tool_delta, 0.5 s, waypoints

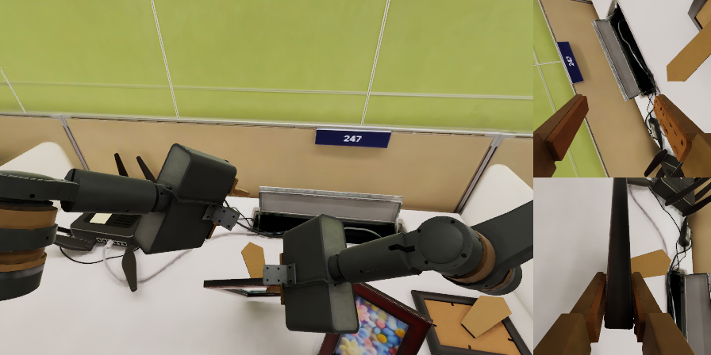R 6 394 254, -56 75 35, 1 -42 91, 14. L -58 293 336, 53 61 59, -45 79 -41, 47. Base. Camera 597, -1 57 82, 100 1 0

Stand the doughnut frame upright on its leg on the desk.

R473532486544514544486 L542499498527527494498 B500500500
